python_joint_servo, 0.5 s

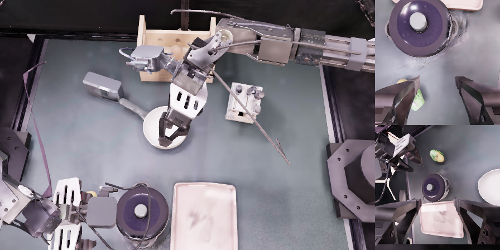R joints -13 10 -4 31 65 -7, 13 19 241, -39 45 -81, 86 -13 -49, 53. L joints -32 -6 38 13 44 -47, -143 167 102, 2 -29 -96, -100 -8 1, 52. Camera -248 -18 823, 43 0 -90, 3 -100 2
right.servo_j([-0.233, 0.172, -0.067, 0.541, 1.126, -0.115])
right.gripper.move(0.053)
left.servo_j([-0.559, -0.100, 0.672, 0.225, 0.763, -0.820])
left.gripper.move(0.052)

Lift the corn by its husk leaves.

right.gripper.move(0.054)
left.servo_j([-1.011, -0.139, 0.870, 0.610, 1.049, -1.987])
left.gripper.move(0.053)
